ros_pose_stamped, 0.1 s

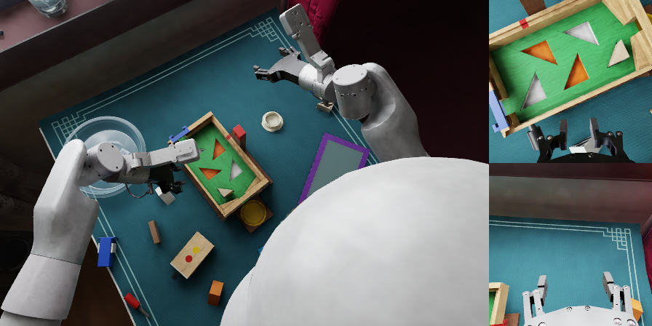R 466 -225 213, 80 12 -58, 13 -99 -2, 71. L 371 100 96, -10 -43 -90, -97 25 -1, 30. Camera 124 56 916, 22 -14 -97, -52 -86 0
right_pose: {position: {x: 0.4660, y: -0.2248, z: 0.2129}, orientation: {x: -0.888, y: -0.055, z: -0.454, w: 0.039}}
right_gripper: {position: 0.0706}
left_pose: {position: {x: 0.3715, y: 0.1003, z: 0.0957}, orientation: {x: 0.597, y: -0.770, z: 0.142, w: 0.176}}
left_gripper: {position: 0.0300}

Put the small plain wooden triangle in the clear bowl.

left_pose: {position: {x: 0.3477, y: 0.0803, z: 0.0995}, orientation: {x: 0.550, y: -0.805, z: 0.131, w: 0.179}}
left_gripper: {position: 0.0289}
